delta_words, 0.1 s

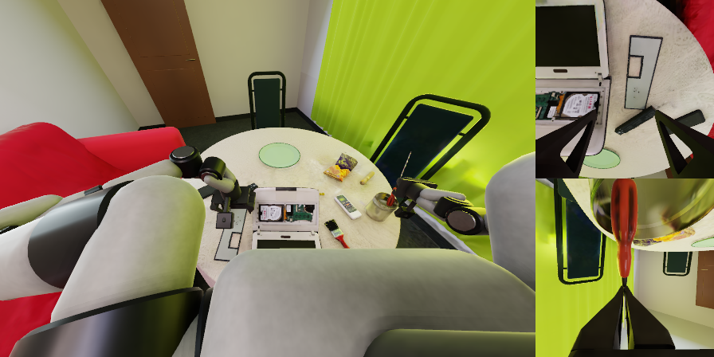R 507 427 399, 22 41 88, -97 1 24, 3. L -111 446 283, 2 100 0, -100 2 3, 89. Base. Camera 602, -1 71 70, 100 1 0

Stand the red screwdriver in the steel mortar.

R right 2 down 33 near 19 tipnear 3 cw 1 close 3 B500500500
